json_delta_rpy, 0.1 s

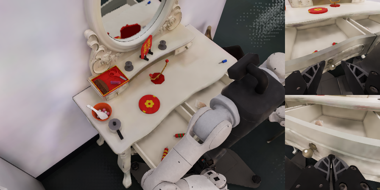R 32 -274 59, 80 28 -53, 34 -94 0, 0. L 14 180 119, 74 -27 -61, -34 -94 0, 39. Camera -124 614 1357, 41 -33 -85, -63 -77 0

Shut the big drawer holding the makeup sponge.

{"right": {"position": {"x": 5.5, "y": 0.4, "z": 0.0}}, "left": {"grip": 0.49}}
